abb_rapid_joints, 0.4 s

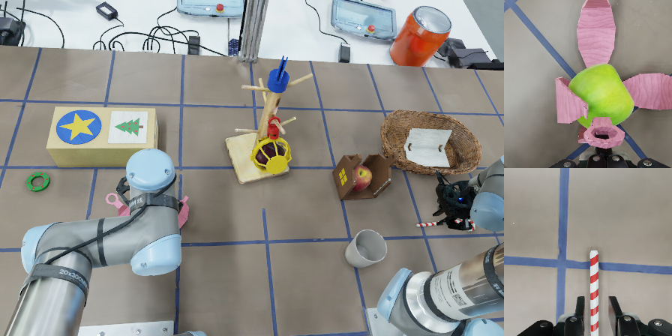R joints 47 -90 139 -139 -89 -137, 353 -516 51, 0 0 -100, 100 7 0, 25. L joints -84 -70 -141 -57 91 -45, 303 272 119, 0 0 -100, 78 -63 0, 1. Camera 1 199 954, 49 -16 -86, -8 -99 14
T_ROB_R: MoveAbsJ [47.1,-90.5,138.6,-138.7,-88.8,-136.5], vmax, fine, tool0;
T_ROB_R: g_MoveTo 25.0;
T_ROB_L: MoveAbsJ [-84.1,-70.5,-141.4,-56.9,90.8,-45.1], vmax, fine, tool0;
T_ROB_L: g_MoveTo 0.8;

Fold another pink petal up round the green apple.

T_ROB_R: g_MoveTo 25.6;
T_ROB_L: MoveAbsJ [-83.1,-71.0,-141.2,-56.4,90.7,-44.1], vmax, fine, tool0;
T_ROB_L: g_MoveTo 0.0;
